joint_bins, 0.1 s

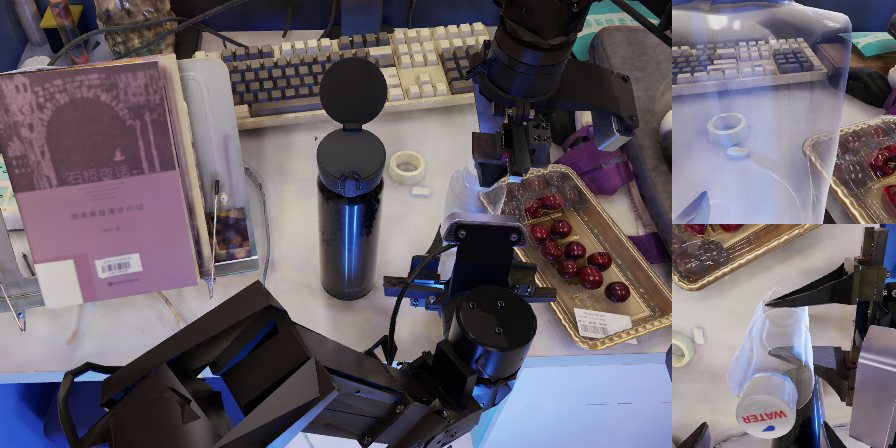R joints 19 110 117 -89 1 125, 362 -170 195, 9 3 -100, -96 26 -7, 53. L joints -63 142 84 55 -53 1, 366 -168 68, 97 -21 -9, -22 -98 -2, 50. Camera -31 30 612, 62 -9 -78, -15 -99 0

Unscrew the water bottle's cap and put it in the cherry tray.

128 130 128 127 128 155 151 128 128 128 128 128 128 28
